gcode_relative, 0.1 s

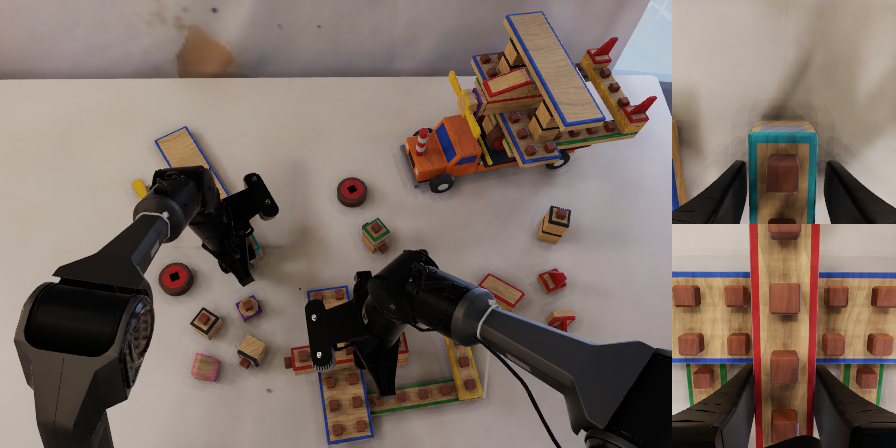R 236 12 70, -2 16 -99, 99 15 0, 31. L 409 200 21, 8 -15 -99, -89 -46 0, 45. Camera 10 47 845, 48 0 -88, -1 -100 0

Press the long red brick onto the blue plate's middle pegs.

T1 G91 G1 X0.2 Y0.4 Z-1.0 A0.0 B0.0 C0.0 S0.0
T2 G91 G1 X0.0 Y0.0 Z0.0 A0.0 B0.0 C0.0 S45.7
